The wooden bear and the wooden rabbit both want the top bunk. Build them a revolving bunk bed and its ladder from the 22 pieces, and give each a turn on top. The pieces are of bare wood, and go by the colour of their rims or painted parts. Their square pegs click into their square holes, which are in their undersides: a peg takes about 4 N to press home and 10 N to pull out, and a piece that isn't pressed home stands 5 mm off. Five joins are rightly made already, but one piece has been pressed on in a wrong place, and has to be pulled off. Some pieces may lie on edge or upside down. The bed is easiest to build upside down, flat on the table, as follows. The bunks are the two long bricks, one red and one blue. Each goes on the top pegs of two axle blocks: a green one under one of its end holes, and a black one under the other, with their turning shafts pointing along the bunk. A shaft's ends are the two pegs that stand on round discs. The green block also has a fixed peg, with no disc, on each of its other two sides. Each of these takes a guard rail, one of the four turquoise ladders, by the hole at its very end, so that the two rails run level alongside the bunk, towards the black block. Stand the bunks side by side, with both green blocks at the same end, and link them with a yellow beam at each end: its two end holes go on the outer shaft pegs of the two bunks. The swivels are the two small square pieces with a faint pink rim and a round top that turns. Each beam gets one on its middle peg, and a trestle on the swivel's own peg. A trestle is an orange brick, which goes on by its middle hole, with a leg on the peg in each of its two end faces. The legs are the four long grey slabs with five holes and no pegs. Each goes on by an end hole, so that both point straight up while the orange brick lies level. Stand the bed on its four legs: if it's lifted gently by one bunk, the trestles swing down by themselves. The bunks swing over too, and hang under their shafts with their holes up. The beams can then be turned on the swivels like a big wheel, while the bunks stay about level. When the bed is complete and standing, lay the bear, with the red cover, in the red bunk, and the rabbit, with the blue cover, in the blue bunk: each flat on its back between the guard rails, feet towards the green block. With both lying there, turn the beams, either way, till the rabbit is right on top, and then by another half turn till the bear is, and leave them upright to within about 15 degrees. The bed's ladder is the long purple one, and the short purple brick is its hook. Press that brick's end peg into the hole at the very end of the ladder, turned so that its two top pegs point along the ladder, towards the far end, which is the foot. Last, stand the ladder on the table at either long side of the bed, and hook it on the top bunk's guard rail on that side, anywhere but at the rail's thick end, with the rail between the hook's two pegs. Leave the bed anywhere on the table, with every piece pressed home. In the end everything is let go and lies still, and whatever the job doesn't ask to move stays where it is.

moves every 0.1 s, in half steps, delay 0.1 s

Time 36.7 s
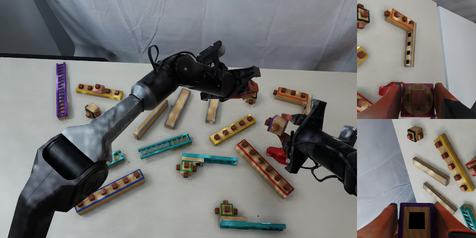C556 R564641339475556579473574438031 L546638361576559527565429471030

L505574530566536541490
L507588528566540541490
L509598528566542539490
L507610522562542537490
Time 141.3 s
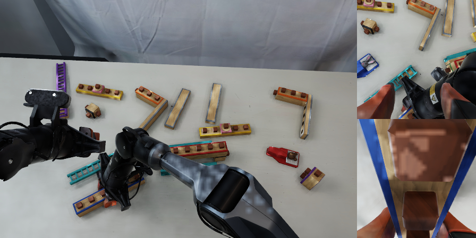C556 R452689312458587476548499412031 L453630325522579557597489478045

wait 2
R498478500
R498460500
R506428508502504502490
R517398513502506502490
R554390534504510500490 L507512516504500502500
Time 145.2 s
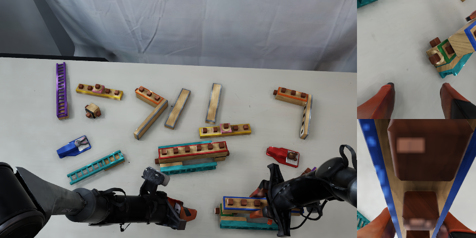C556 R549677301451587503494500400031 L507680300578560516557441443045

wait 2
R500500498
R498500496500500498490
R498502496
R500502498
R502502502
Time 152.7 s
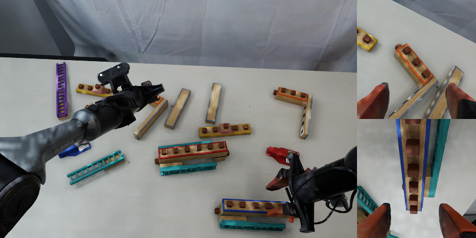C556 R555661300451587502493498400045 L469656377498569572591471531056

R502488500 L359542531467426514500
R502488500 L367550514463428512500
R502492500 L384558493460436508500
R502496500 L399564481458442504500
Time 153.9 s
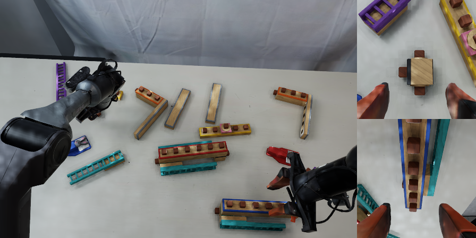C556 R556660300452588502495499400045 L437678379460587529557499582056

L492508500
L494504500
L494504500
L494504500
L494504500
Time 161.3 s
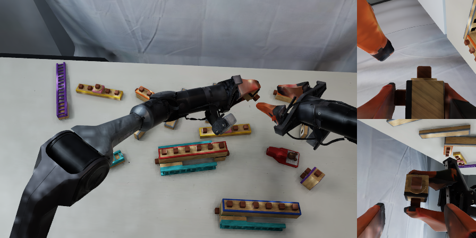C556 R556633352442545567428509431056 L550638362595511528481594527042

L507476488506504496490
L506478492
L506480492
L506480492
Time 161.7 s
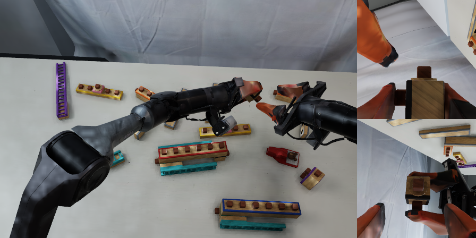C556 R556633352442545567428509431056 L550637362596510528482594529042

L506482492
L504486496
L502490498
L500494502
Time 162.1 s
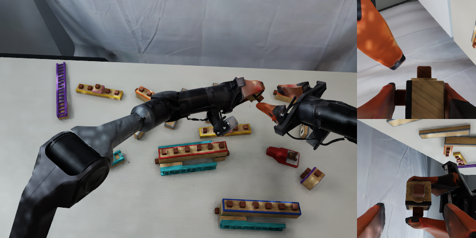C556 R556633352442545567428509431056 L551636361596509527483594530042

L500496502
hold
hold
hold
hold
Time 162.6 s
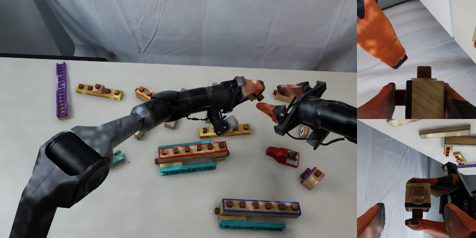C556 R556633352442545567428509431056 L551635361596508527483594530042

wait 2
R488510511
R481518519500500502500
R477520523
R485514517
R487510515
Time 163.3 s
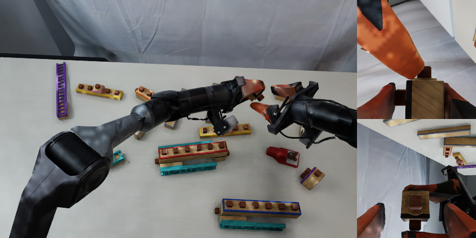C556 R553636354441545567428508431056 L551635361596508527483594530042

R489508515
R489506515
R491506514
R491506512
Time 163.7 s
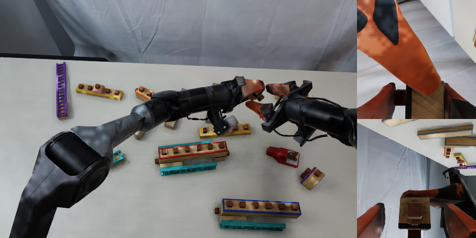C556 R551638357441545567428508431056 L551635361596508527483594530042

R492506510
R494506510
R498502508
R500500504
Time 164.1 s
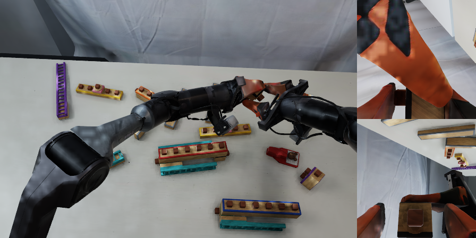C556 R550639358441545567428508431056 L551635361596508527483594530042

hold
R500498498
R498498498500500502460
R500498498500500502460
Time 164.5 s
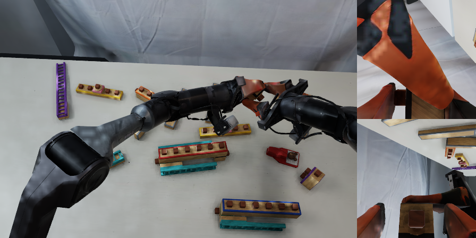C556 R550639359441545567428508431049 L551635361596508527483594530042

R500498498500500502460
R498500498500500500470
R498500498500500500470
R498500498500500500470
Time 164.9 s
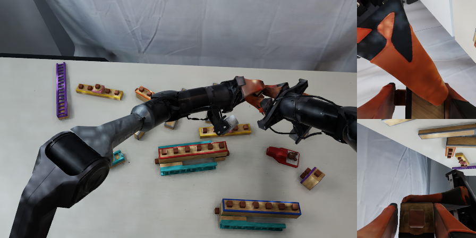C556 R550639359441545567428509431031 L551635361596508527483594530042

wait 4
L498500502
R500500500 L496500504
L496500504
L498500502
L500500500498500498515
L500500500498500498515
L498500500498500498513
hold
L498502502
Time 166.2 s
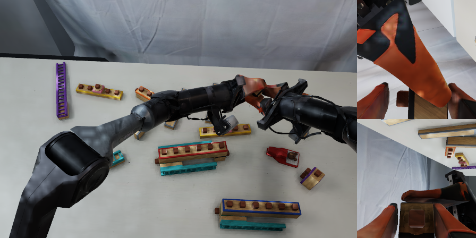C556 R550639359441545567428509431031 L551634360596507526485594530056

L500504502
L500504502
L480502497
L460500494
L427496489498496502500
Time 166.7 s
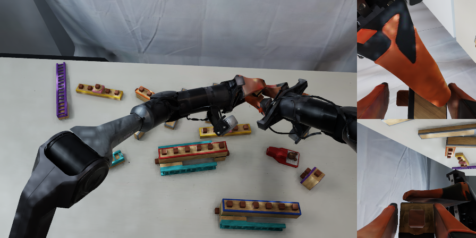C556 R550639359441545567428509431031 L550635360596508526485595529056

L404490492496490500500
R508484490505494488490 L429490519482472499500
R515466479511488475490 L464494546468454499500
R530464465518480455490 L494508552454446500500
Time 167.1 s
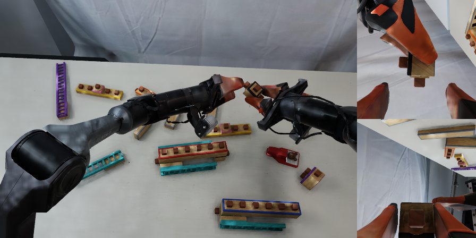C556 R550638358441546567429511430031 L537633361593509535483596521056

R544466456523476443490 L508524546444444501500
R552478448525470433490 L515534527438448499489
R555486443527468429490 L517538513434450499489
R557496439523466427490 L519548487430456499494
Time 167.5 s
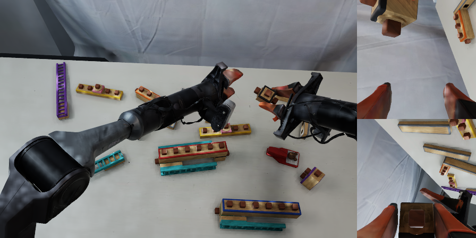C556 R558632350450556566450543425031 L539637368577526559483597480046

R561504437521466425490 L523554469428460499500
R565512435515466425490 L526562447430462501500
R544512454508476448490 L518548455448478502500
R546512454508476448490 L521554441444482505500
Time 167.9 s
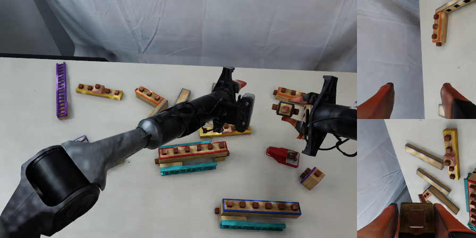C556 R567632342462566565480563425031 L542643362566544561492585448046

R554512447505474442490 L530562415436488507500
R567512437507468430490 L533570388424484508500
R575512432502466424490 L539572358424490512500
R577514430500466422490 L539568344422492512500
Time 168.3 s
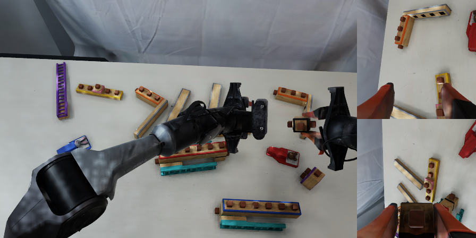C556 R576633333475573563512567427031 L547651348560564548498561421046

R579512428496466422490 L533560338427498513500
R579510426494466422490 L526552337429500515500
R581508426488466422490 L519544341437504517500
R581506424486466423490 L515540347441506517500
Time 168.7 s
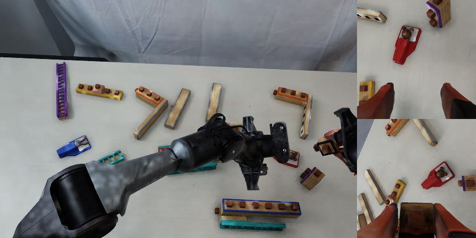C556 R588634322496580560550553432031 L553659322555581519498524403046

R577504426483470429490 L508542375455508514500
R571502429481472433490 L503544402465508512500
R559500439481476443490 L499548442478506509500
R552498448482480453490 L497556468488504509500
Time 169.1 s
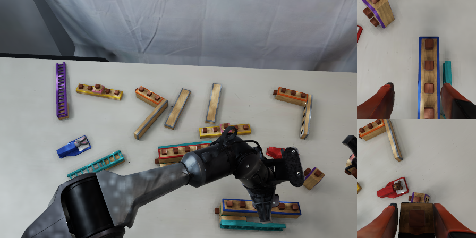C556 R600634309520581555578520441031 L556664302551586496495498400046

R542498458482484463490 L497554484496504508500
R534498462485488469490 L502548492500504506500
R523500475489492478490 L502532494
R513500485493496488490 L500520494
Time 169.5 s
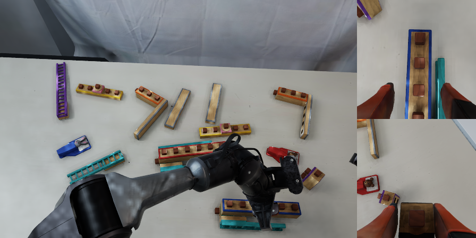C556 R605634304530581551584503446031 L556670301549587494496495400046

R508500492496498494490 L498514494
R506500494 L498514494
R506500496 L498514494
R506500496 L496514494
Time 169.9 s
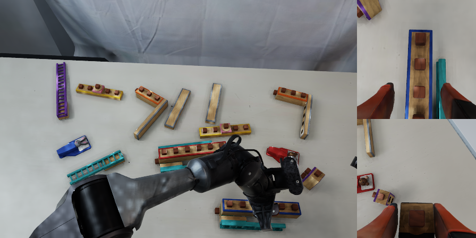C556 R605634304531581550584501446031 L557670301549587494496496400046

R504500496 L496512494
L498508498
hold
hold
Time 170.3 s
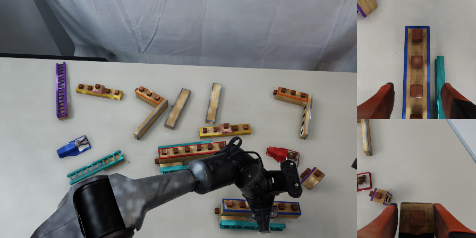C556 R606634303532581549584500446031 L556672300548587494494496400046

hold
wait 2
L508514500
L514526499498500500500
L518532499
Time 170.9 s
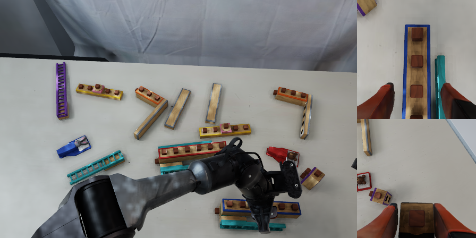C556 R606634303532581549584500446031 L557674300547588493494496400046

L516522499
L516516499
L516510499
L516510499
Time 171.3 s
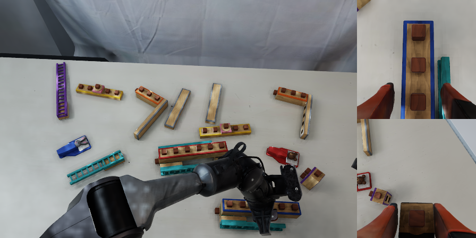C556 R606634303532581549584500446031 L558679300547588493494495400046

L516510497
L514510497
L512508499
L512506499
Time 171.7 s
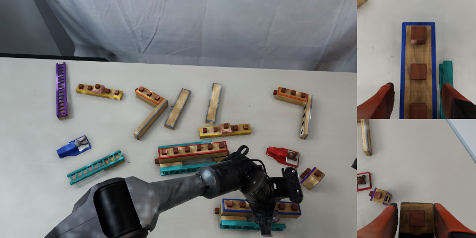C556 R606634303532581549584500446031 L560681299547588493494495400046

L510502500
L508496500
L506494500
L506492500
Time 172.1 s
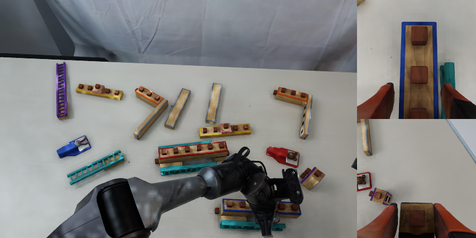C556 R606634303532581549584500446031 L560682299547588493494495400046

L506492500500500498460
L506492500500500498460
L504494500500498498469
L502496498498498498469
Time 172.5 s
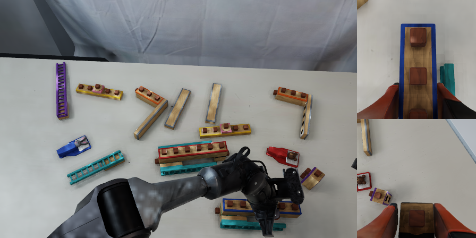C556 R606634303532581549584500446031 L561682300547588493494495400032

L502496498500500498469
L502496500
hold
hold
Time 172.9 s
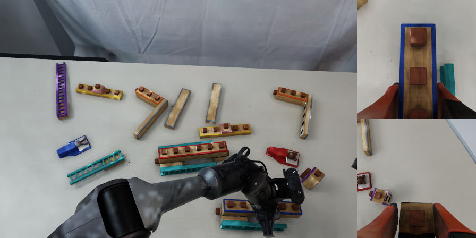C556 R606634303532581549584500446031 L561682299548588493494495400031

hold
R487484519507506512490 L500480500
R474468535515510525490 L498462500
R451450560522516545490 L487432519502496500490
R432444579525516561490 L474408537504490500490
R416450588521516571490 L451394564506484498490
